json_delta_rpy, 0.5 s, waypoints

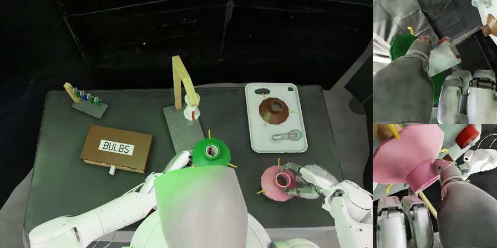R 275 -305 131, 4 64 -76, -100 7 1, 48, tips -53 -67 200, -51 -127 200, -26 -78 97, -6 -80 91, 13 -86 81. L 349 -59 154, 5 -98 -18, 98 8 -16, 40, tips -48 73 196, -48 124 197, -25 79 97, -4 81 92, 15 86 82. Camera 48 38 1169, 40 -2 -92, -3 -100 0

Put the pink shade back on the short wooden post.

{"right": {"position": {"x": 1.0, "y": -0.1, "z": -41.4}, "rotation": {"roll": 0.1, "pitch": 0.0, "yaw": -0.1}, "grip": 0.37, "thumb": {"thumb_x": -0.3, "thumb_y": 0.7, "thumb_z": 0.1}, "index": {"index_x": 0.4, "index_y": 0.9, "index_z": -0.1}, "middle": {"middle_x": 0.0, "middle_y": 0.1, "middle_z": 0.1}, "little": {"little_x": -0.1, "little_y": -0.1, "little_z": -0.1}}, "left": {"rotation": {"roll": -0.1, "pitch": -0.1, "yaw": 0.0}, "grip": 0.28, "thumb": {"thumb_x": -0.3, "thumb_y": -0.9, "thumb_z": 0.2}, "index": {"index_x": 0.3, "index_y": -0.7, "index_z": -0.1}, "middle": {"middle_x": 0.0, "middle_y": 0.0, "middle_z": 0.1}, "little": {"little_x": -0.1, "little_y": 0.1, "little_z": -0.1}}}
